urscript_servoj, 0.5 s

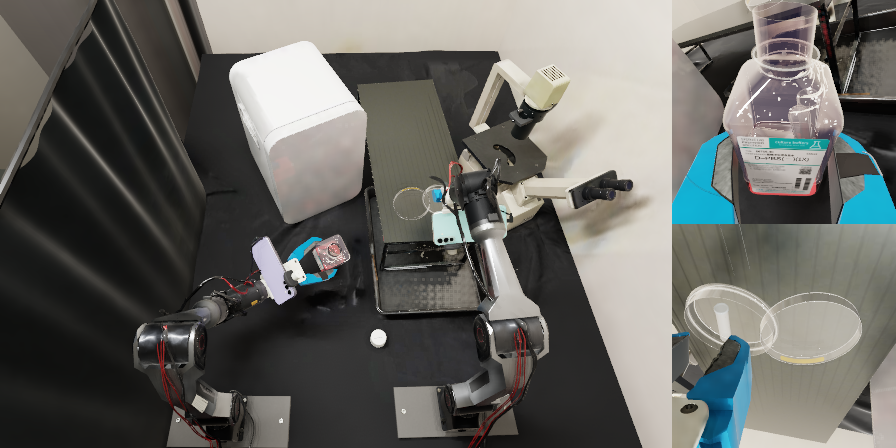R joints 4 95 -96 -9 67 -39, 463 -288 223, 51 -9 -86, 3 100 -9, 30. L joints 2 96 -27 66 -58 133, 365 25 105, 52 -78 -34, -84 -42 -35, 79. Camera -93 9 1052, 51 -1 -86, -4 -100 -1
servoj([0.0748, 1.6567, -1.6771, -0.1530, 1.1667, -0.6834]) # right
rq_move(201) # right
servoj([0.0345, 1.6840, -0.4637, 1.1561, -1.0096, 2.3295]) # left
rq_move(112) # left

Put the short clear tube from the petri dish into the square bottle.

servoj([0.0781, 1.6570, -1.6760, -0.1792, 1.1508, -0.6805]) # right
rq_move(185) # left
